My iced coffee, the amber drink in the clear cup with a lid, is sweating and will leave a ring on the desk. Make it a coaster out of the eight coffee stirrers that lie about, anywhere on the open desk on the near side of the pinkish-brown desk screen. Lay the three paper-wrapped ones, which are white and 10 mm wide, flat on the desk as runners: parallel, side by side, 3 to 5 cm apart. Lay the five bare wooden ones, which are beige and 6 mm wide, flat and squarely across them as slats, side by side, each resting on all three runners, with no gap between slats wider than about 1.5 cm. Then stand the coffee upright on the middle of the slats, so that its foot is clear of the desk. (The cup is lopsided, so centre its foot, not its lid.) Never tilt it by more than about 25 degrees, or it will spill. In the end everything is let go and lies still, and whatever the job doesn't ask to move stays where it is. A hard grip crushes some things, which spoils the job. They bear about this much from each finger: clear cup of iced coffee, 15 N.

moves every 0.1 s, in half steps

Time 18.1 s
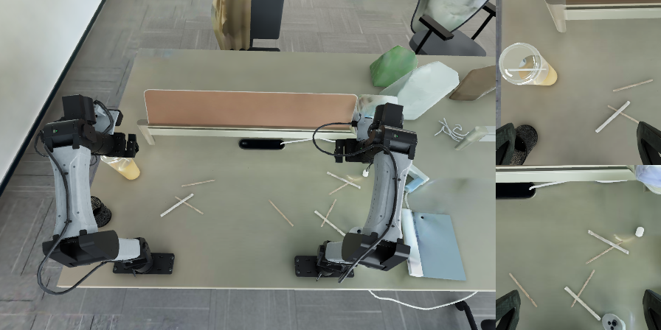C559 R585673363500589546600501498098 L407672367502588547600499497098

R504516506494492500460
R510534510488484500460
R522578524472462498460
R532616534460444496469
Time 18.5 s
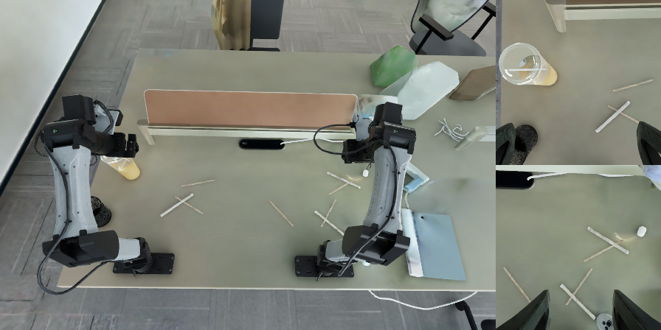C559 R586676365498591541600500503050 L407672367502588547600499497098

R536644542450428492478
R536652542448418488493
R538648542452414480500
R546646538454412474500
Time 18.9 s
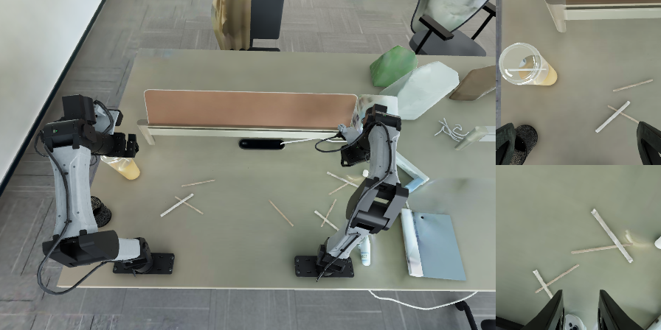C559 R593701373492599512593503536029 L407672367502588547600499497098

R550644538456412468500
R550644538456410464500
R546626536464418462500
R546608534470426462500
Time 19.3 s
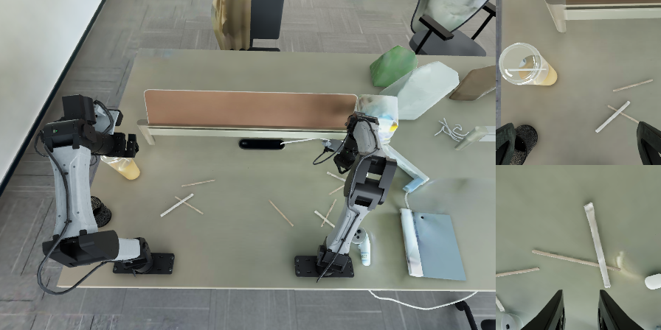C559 R599725380507599490572502570029 L407672367502588547600499497098

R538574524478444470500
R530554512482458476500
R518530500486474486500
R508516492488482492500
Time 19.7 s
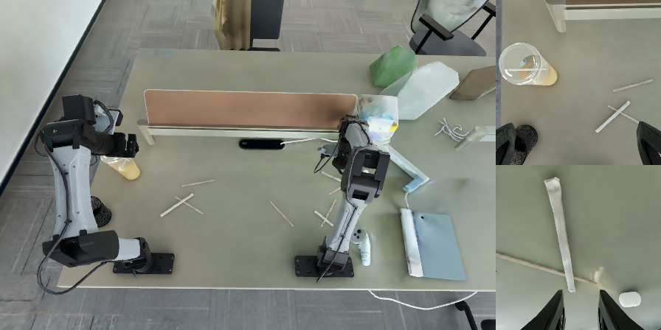C559 R604735385523597488554498584029 L407672367502588547600499497098

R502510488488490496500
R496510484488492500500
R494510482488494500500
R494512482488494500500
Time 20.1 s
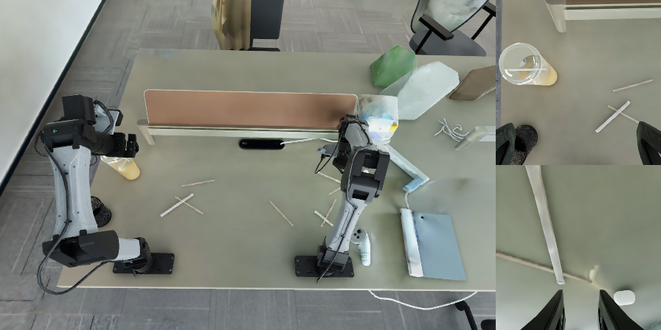C559 R605735385525596488552497585029 L407672367502588547600499497098

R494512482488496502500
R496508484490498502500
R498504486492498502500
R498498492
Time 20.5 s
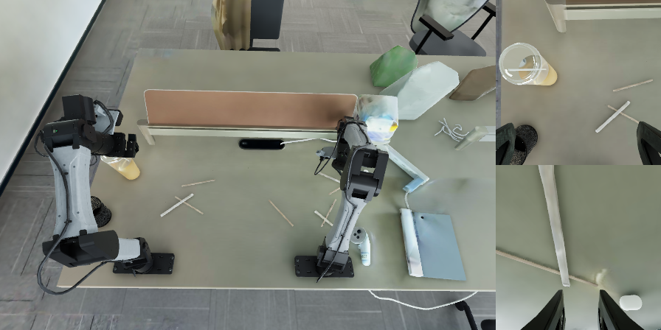C559 R604736384525596485551501586029 L407672367502588547600499497098

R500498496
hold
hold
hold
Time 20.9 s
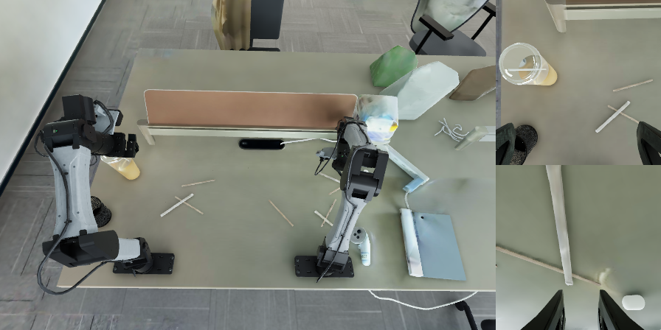C559 R604736383524596484550502586029 L407672367502588547600499497098

hold
R488502496
R474508490502498500500
R472522488
R478530494
R490528508512502498500
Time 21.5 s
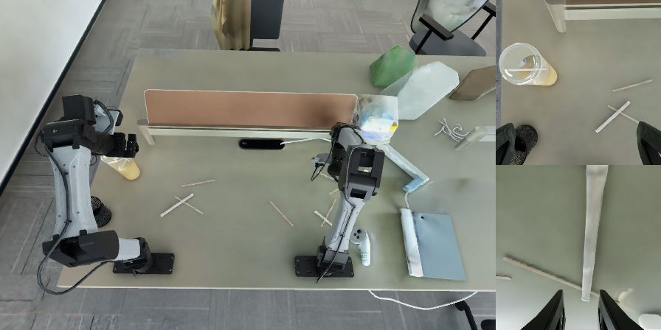C559 R600742379524595479547507588029 L407672367502588547600499497098

R494532514514504496500
R496528518514504496500
R498526518512504498500
R500520518512504498500
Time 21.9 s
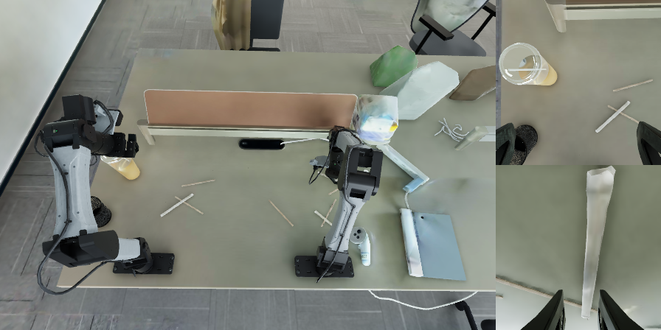C559 R599746379525595482547504588029 L407672367502588547600499497098

R502520514508504498500
R500516508506506498500
R500512508506504498500
R500508506506504500500
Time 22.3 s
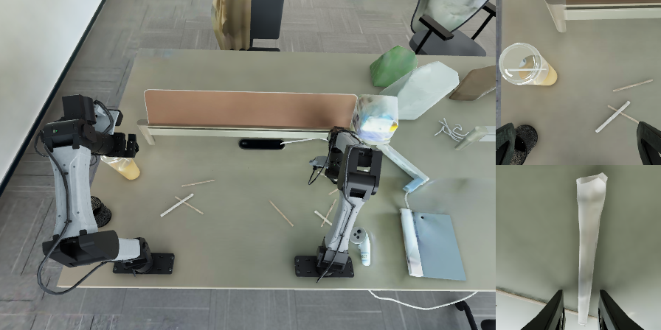C559 R599747380525595483547503588028 L407672367502588547600499497098

R500508506506504500500
R500508506506504500500
R500508506506504500500
R500508506506504500500
R500508506506504500500
R500508506506504500471 L506512496498504502460
R500508506504504500471 L510526494494508504460
R498506500502504502489 L522556486488520508460
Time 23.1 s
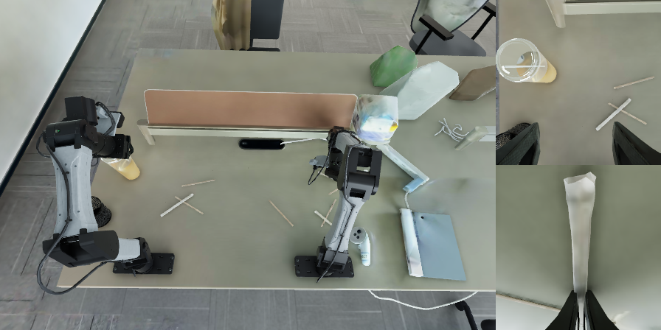C559 R600747381527595485548501588008 L407675366502590544600500495055

R498506498500504502493 L534576480484530512469
R496480498500502502493 L544590474484540516478
R496452498500502502493 L544594476484544518493
R452426490500494502493 L544596478486546518500
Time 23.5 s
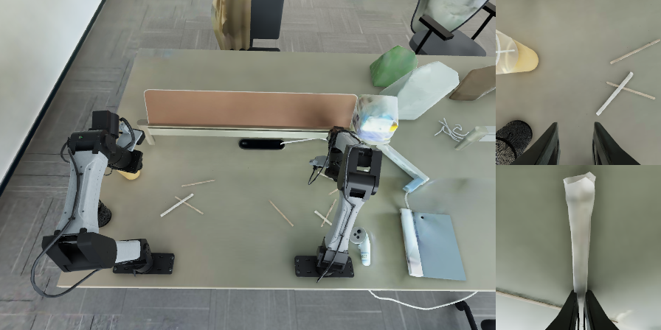C559 R600747380526595483548503588008 L415692361505595530597503476029

R410400485502486502493 L540596482486546516500
R358402481506478502493 L540598482486546516500
R332416473506476502493 L540596484486546514500
R324448461502478502493 L542598484484546514500
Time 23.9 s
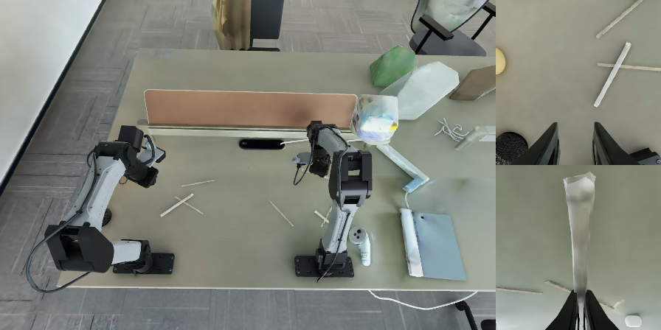C559 R581736380529595489535500594008 L421707357504598519590505456029

R328472453498482502493 L542602484484546512500
R332484453500484502493 L542608484480546512500
R332486455502486502493 L542610482480546510500
R332492459502486502493 L538596486482542508500
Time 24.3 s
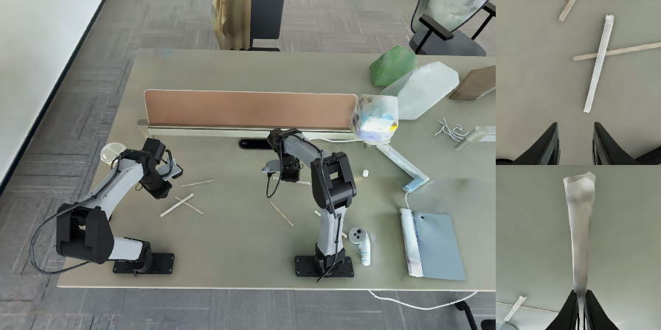C559 R548735372531595494517501599008 L428726352501600504574502433029

R332500465502486502493 L534586488486538508500
R332510471500486502493 L524560492490530504500
R334516467498486502493 L516542494494522504500
R352514469498488502493 L508522496496512502500
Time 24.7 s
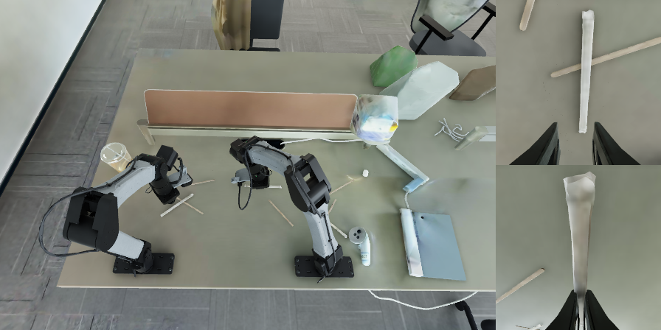C559 R520738368531595499503500600008 L432735352499600500564501424029

R370510471498490502493 L504512494496508502500
R414502477 L500508490496506502500
R444496486498500500493 L500506488494504502500
R478490490 L500506486494504502500
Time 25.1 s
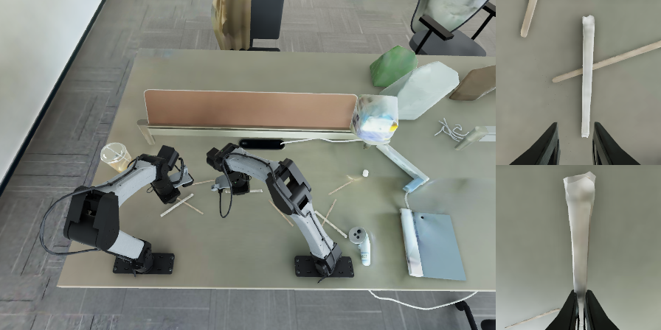C559 R504741365530596501496500600008 L433736353499600501563501423029

R492488494 L500506486494504502500
R500488496 L498506486494502502500
R500490498 L498504488
R500490500 L498502492
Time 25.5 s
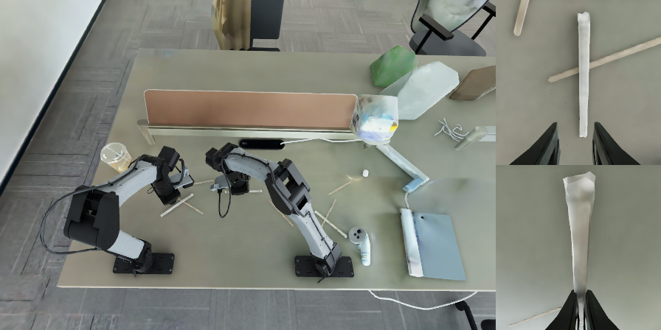C559 R504740364530595501497500600008 L433737352499600500562500422029

R500492500 L498500494
R500496500 L498500496
hold
hold
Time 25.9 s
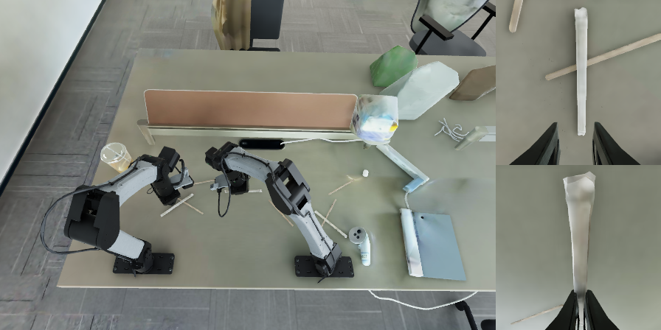C559 R504740364530595500498501600008 L433737351499600499562500422029

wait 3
R498512500 L504518500
R498524500 L508536498
R498536500 L510552498
R500546500 L510558504
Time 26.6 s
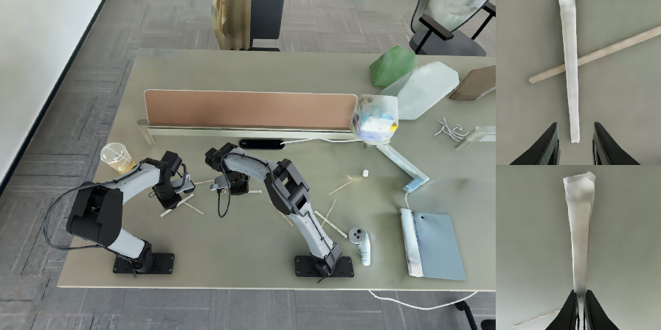C559 R504742364530595500498501600008 L433742349497600495561498421029

R500544500 L510548514508496496500
R500538502 L510540520510496496500
R498526504 L510528520510496496500
R498520502 L508520520510496496500
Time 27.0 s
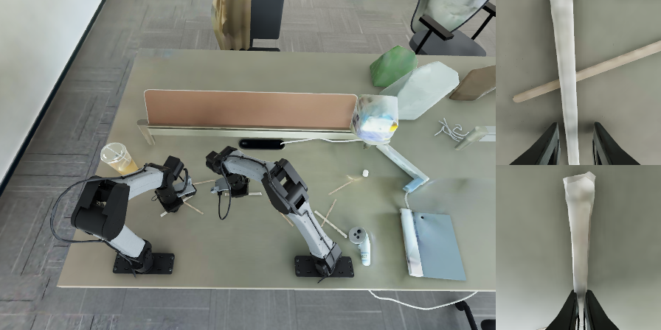C559 R504746364530595499498501600008 L433748349497600495561498421029

R500516500 L508512516508498496500
R500514498 L506510510506498498500
R502512498 L506510510506498498500
R502512498 L506510510506498498500
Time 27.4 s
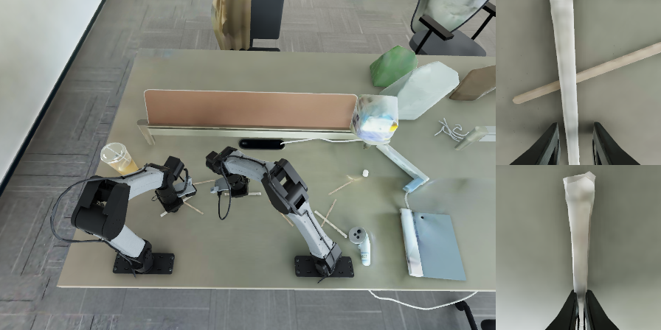C559 R503746364530595500498501600008 L433749349497600496561498421029

R502510498 L506510510506496496500
R502510498 L506510510506496496500
R502508498 L506510510506496496500
R502506500 L506510510506496496500
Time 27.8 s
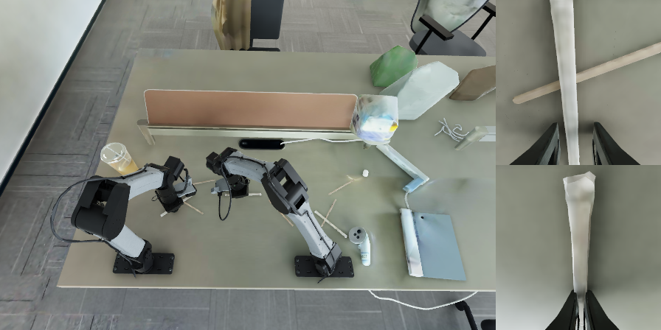C559 R504747364530595500498501600008 L433749349497600496561498421029

L506510510504496496500
L506510510504496496500
L506510510504498496500
R500502500500500500514 L506510510506498496472
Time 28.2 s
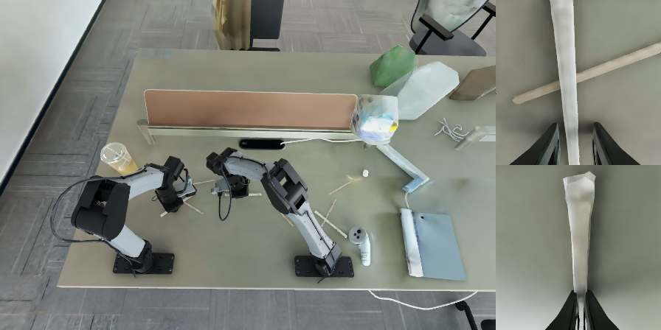C559 R504748364530595500498501600008 L433749349497600496561499421020

R500502500500500500508 L506510510506496496472
R500500500500500500505 L506508506504496496489
R498502506 L506508504502496496493
R498502504 L504508504502496496493
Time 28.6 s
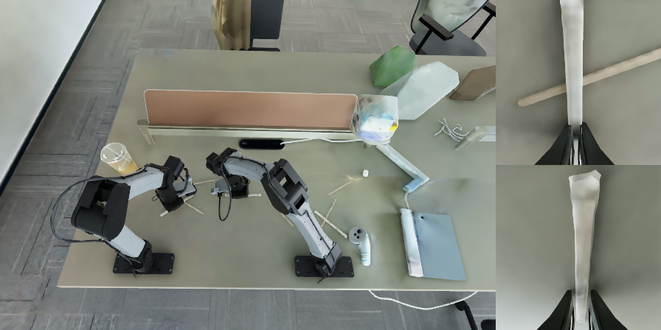C559 R504748363530595499498502600015 L433749350497600497561500421008

L504508502502498496493
L504508504
R498478502 L504484504
R500454502 L506460504
R534426488496512506513 L530430514502506496493
R572402472492524510513 L554404526504516496493
R620402451490538516508 L590412541506526494493
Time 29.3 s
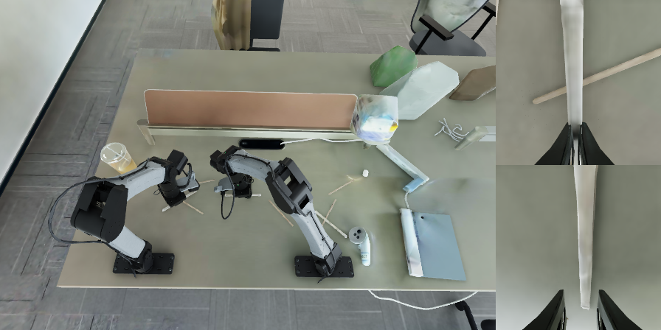C559 R510743362529596495504504600027 L438740353498600499556501417008

R644408441492544522500 L606434539502528496493
R648434437496544526500 L614464533496528498493
R638458441502542528500 L616482535494528500493
R630476445508540528500 L618488539496528500493
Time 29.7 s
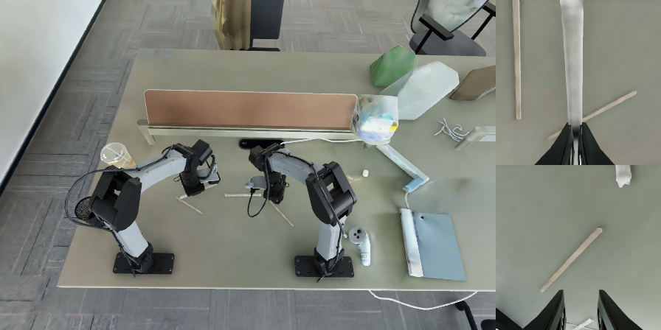C559 R534735352520597485527509596028 L455734359498600500541501409008

R628482449512538526500 L622488543498528498493
R628488453518536524500 L624494545498530498493
R630492455520534522500 L622498545498530498493
R632500455522530516500 L620502543498532498493
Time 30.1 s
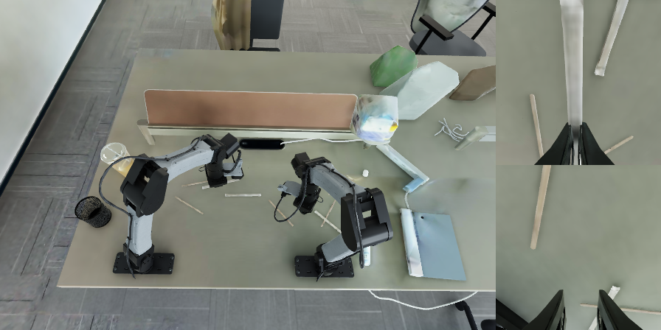C559 R562736341505599487554508584028 L478735369498600500523501403008

R632502455522528512500 L620506541498534498493
R618504461522520508500 L602514533496532500493
R604504467520514504500 L586524525496528500493
R570500480516502502500 L546530510494520502493
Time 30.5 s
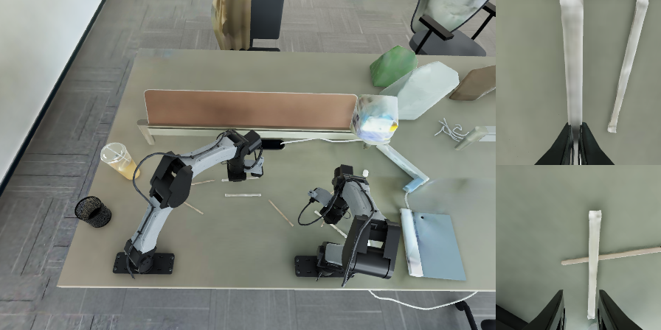C559 R581737334501600493570504571028 L494737375498600501509501400008

R546498490514496502500 L520528502496514502493
R518494498510490502500 L506516498496508500493
R504492502508488502500 L506504500498506498493
R498490502508490500500 L506504500
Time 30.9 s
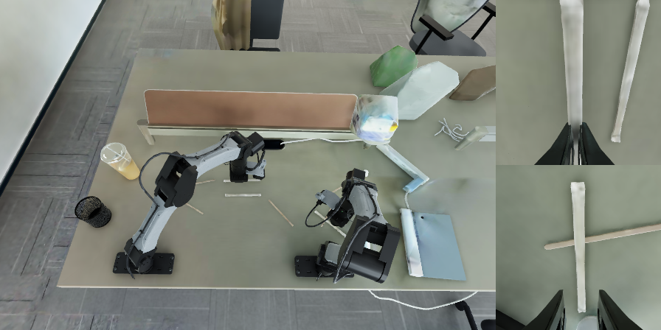C559 R587738332500600496571503571028 L496740375497600500504500400008

R496490502506492500500 L506504500
R496490500506494502500 L506504500
R496490500506496502500 L506504500
R496490500 L506504500
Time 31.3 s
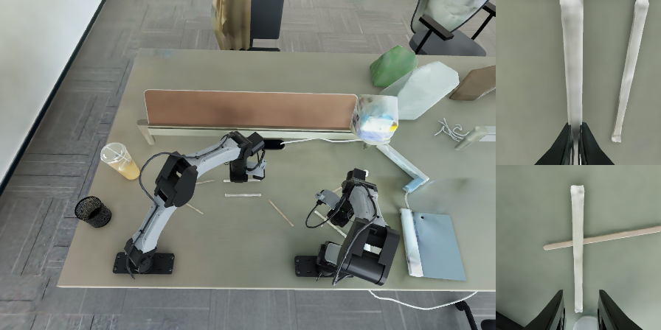C559 R587738333500600499569500572028 L496741375497600499502499400008

R496494498 L506502502
R496498494 L506500502
R496500494 L506496502
R498500494 L504494502
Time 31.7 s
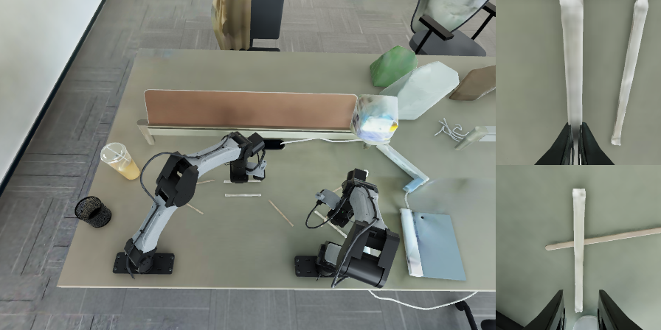C559 R586737333500600500568500573028 L496741375497600498502498400008

L504496502
L502496502
hold
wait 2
R502518500 L500512500
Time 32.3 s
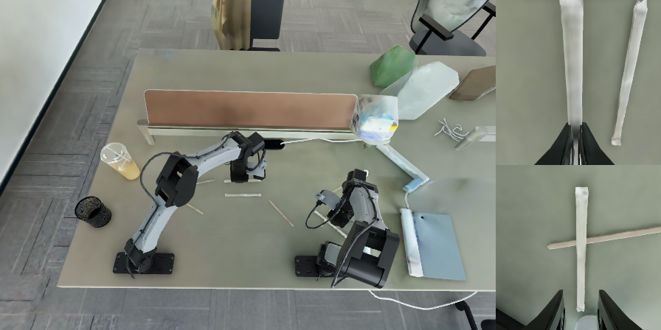C559 R586737332499600499569501573028 L497741375498600499502499400008

R502534500 L500524498
R502548502 L500536496
R506554510 L496546492
R508546516 L498544492
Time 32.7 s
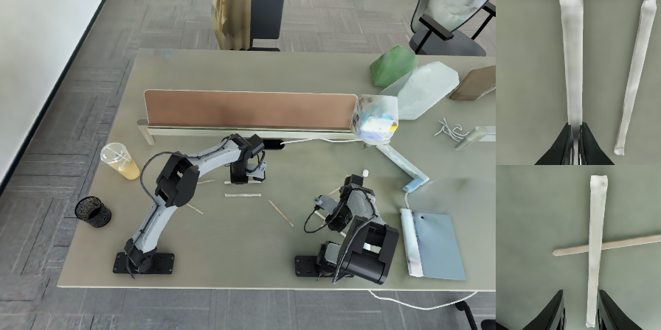C559 R586744329498600496569504572028 L497744375498600499502499400008

R508538520506502496500 L500538494
R508526522508500496500 L500530496
R508522520506500496500 L500526494
R506516516 L498522494
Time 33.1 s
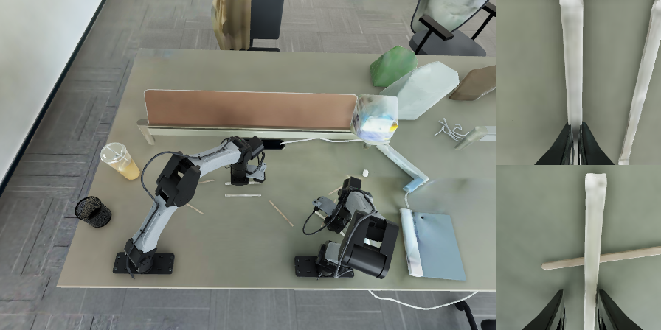C559 R586748330499600498569503572028 L497747375499600500502500400008

R506510514 L496520492
R506510512 L494518490
R504510512 L494518490
R504510512 L494516490
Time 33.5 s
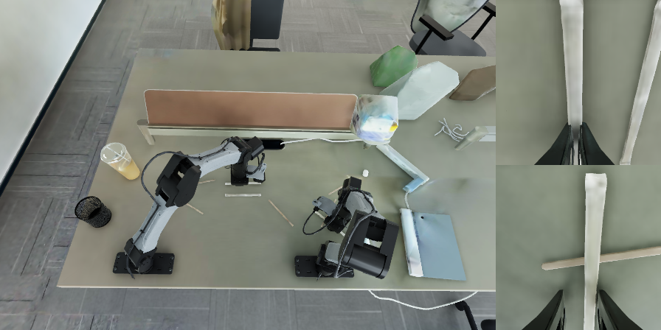C559 R586748330499600498569503572028 L497748375499600500502500400008

R504510512 L496514492
R506510512 L498510494
R506510512 L500504498
R506510512
R504510512
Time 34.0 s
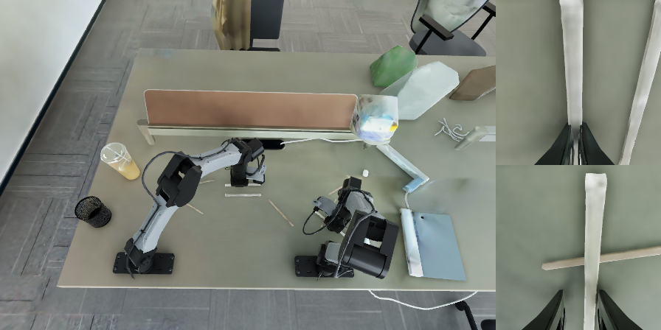C559 R586748330499600498569503572028 L497749375498600499502499400008

R504510512502500498472 L500502500500498500514
R504510512502500498472 L500502500500498500508
R502510506500500500489 L500502500500498500506
R502510504500500500493
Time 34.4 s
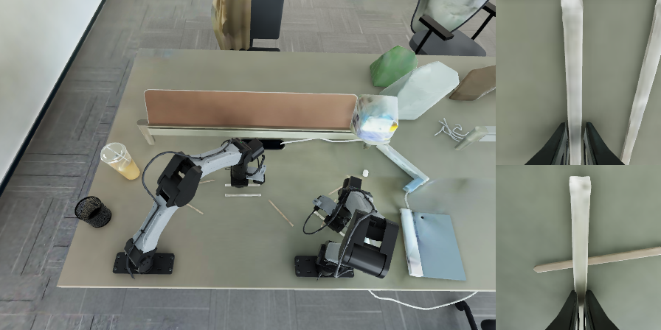C559 R587748331500600499569501572008 L497749374498600499503499400016

R502510504500500500493
R500510504500500500493
R500510504
R500482504 L498484500
R500454504 L498466500
R462426514500488500493 L486438500500498500512
R428404526502476498493 L476410502500494500512
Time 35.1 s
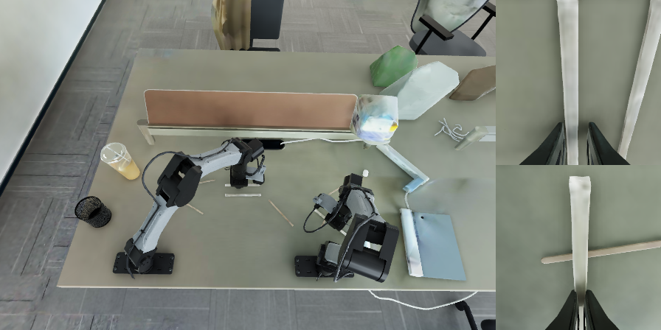C559 R586744332500600499568501573008 L496748374497600498503498400020

R382420531500466500493 L448404508502490498507
R360444523494470500493 L424400513506488494500
R350468521492474500493 L400412517506486494500
R350478527494478498493 L388430519506486494500
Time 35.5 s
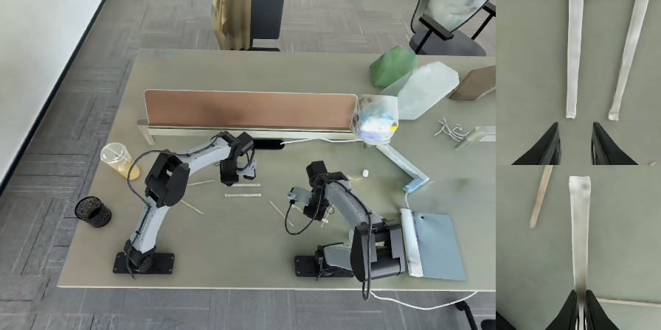C559 R561734338500600499542501591008 L484740374496600496510496401027

R350484537498480500493 L394454517506488494500
R348486545502478500493 L398468515508492494500
R344492551504476502493 L404472519510492494500
R338496553506474502493 L408472525512494492500
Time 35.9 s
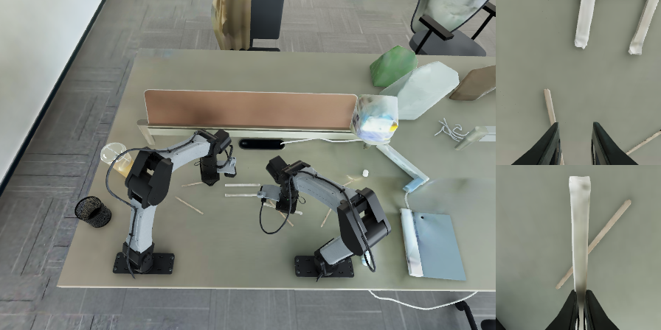C559 R537734343502600497524503597008 L466741374495600493519494402027

R336500553506472504493 L418472527514494492500
R336502553506470504493 L428474526514496492500
R356512545506472504493 L450472522514500492500
R376520537504474502493 L468470520514502494500
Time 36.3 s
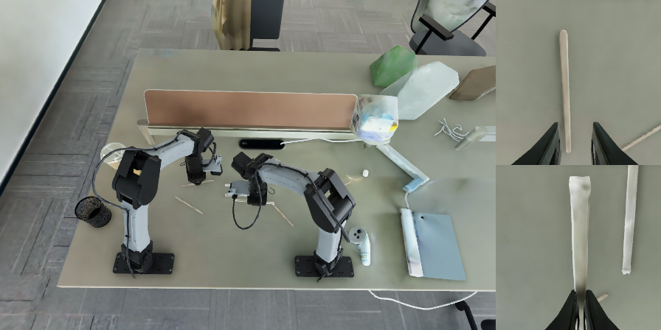C559 R514735350501600498509501600008 L455742375496600493524494403027

R422528521502480502493 L486468518512504494500
R454530514502484502493 L494466516512504494500
R480518508502490502493 L496466514512504496500
R484508508502492502493 L496464512510502496500
